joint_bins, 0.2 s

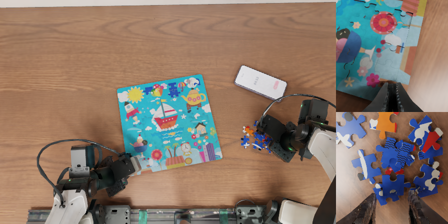R joints -16 83 33 -33 -9 -68, 219 -288 29, 16 12 -98, 77 -63 5, 34. L joints 2 55 4 -21 38 61, 138 157 20, 28 -60 -75, -90 -43 1, 0. Camera 27 30 890, 33 1 -95, 0 -100 -2

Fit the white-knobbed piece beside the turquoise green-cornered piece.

127 130 127 131 128 127 95 126 128 128 128 128 127 0
